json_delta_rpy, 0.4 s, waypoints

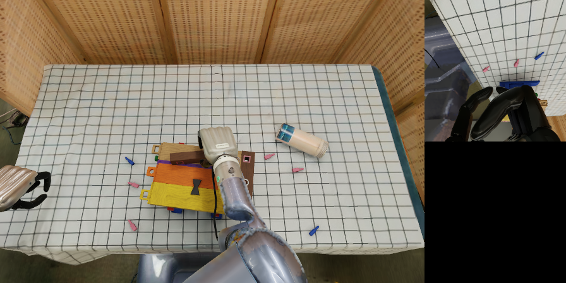R 427 3 208, -7 63 -77, 99 11 1, 32, tips -22 98 110, -40 126 136, -40 85 90, -52 87 72, -66 87 59. L 319 406 203, -7 -49 -87, 99 -17 1, 6, tips 13 99 102, 38 109 131, 33 85 81, 45 87 64, 61 89 53. Camera 204 -32 850, 37 1 -93, 1 -100 -1

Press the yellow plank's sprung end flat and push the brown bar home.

{"right": {"position": {"x": 1.4, "y": -1.1, "z": 4.8}, "rotation": {"roll": 0.0, "pitch": -0.3, "yaw": -0.2}, "grip": 0.37, "thumb": {"thumb_x": 0.1, "thumb_y": 0.1, "thumb_z": -0.3}, "index": {"index_x": 0.0, "index_y": -0.5, "index_z": -0.1}}, "left": {"position": {"x": 0.2, "y": 0.1, "z": 0.1}, "grip": 0.04, "thumb": {"thumb_x": 0.3, "thumb_y": -0.2, "thumb_z": 0.7}, "index": {"index_x": 0.1, "index_y": 0.7, "index_z": 0.3}, "ring": {"ring_x": 0.0, "ring_y": 0.0, "ring_z": -0.1}}}
